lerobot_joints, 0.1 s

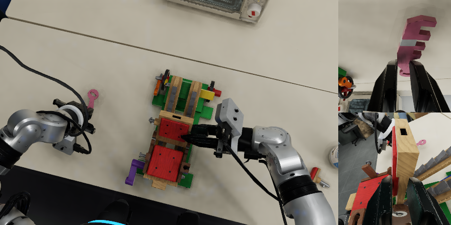R joints -85 -70 84 8 96 9 64, 278 -47 159, -7 97 -23, 91 -3 -42, 14. L joints -50 78 -34 -9 68 -59 -34, 305 203 43, 49 -7 -87, 19 98 3, 13. Camera 143 -40 808, 25 6 -97, 23 -97 0
{"right_j1.pos": -84.5, "right_j2.pos": -70.1, "right_j3.pos": 83.9, "right_j4.pos": 8.3, "right_j5.pos": 96.3, "right_j6.pos": 9.2, "right_j7.pos": 63.6, "right_grip.pos": 17, "left_j1.pos": -49.9, "left_j2.pos": 78.4, "left_j3.pos": -34.5, "left_j4.pos": -8.8, "left_j5.pos": 68.2, "left_j6.pos": -59.2, "left_j7.pos": -33.8, "left_grip.pos": 16}

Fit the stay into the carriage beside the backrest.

{"right_j1.pos": -84.5, "right_j2.pos": -70.1, "right_j3.pos": 83.9, "right_j4.pos": 8.3, "right_j5.pos": 96.3, "right_j6.pos": 9.2, "right_j7.pos": 63.6, "right_grip.pos": 0, "left_j1.pos": -49.5, "left_j2.pos": 78.6, "left_j3.pos": -33.4, "left_j4.pos": -9.2, "left_j5.pos": 64.9, "left_j6.pos": -57.5, "left_j7.pos": -34.2, "left_grip.pos": 0}
